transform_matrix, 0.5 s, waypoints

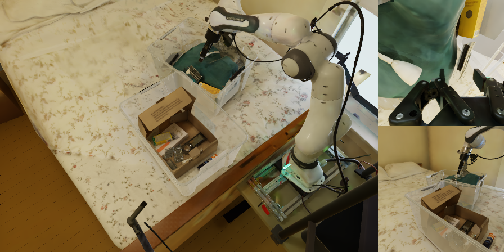R 684 114 223, 4 41 -91, -58 75 32, 53. Camera -135 754 1262, 42 -29 -86, -56 -83 0
matrix: -0.817 -0.576 0.036 0.684 -0.513 0.752 0.414 0.114 -0.265 0.320 -0.910 0.223; gripper: 0.053

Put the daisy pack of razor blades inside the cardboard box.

matrix: -0.949 -0.302 0.094 0.661 -0.186 0.773 0.606 0.137 -0.255 0.558 -0.790 0.202; gripper: 0.052
